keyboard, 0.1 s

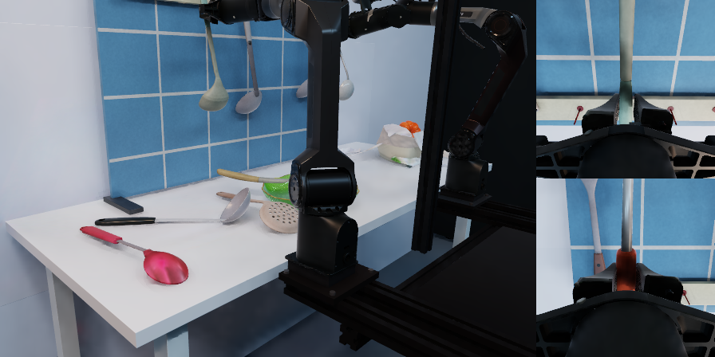R 195 -70 1364, -69 21 69, -71 0 -70, 18. L -149 -102 1148, -71 3 71, -71 1 -71, 19. Camera 358, 0 27 96, 100 -1 0

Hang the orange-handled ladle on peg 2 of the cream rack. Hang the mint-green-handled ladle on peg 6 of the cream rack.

R> a11 r7 w3 i1 j1 x18 L> x19
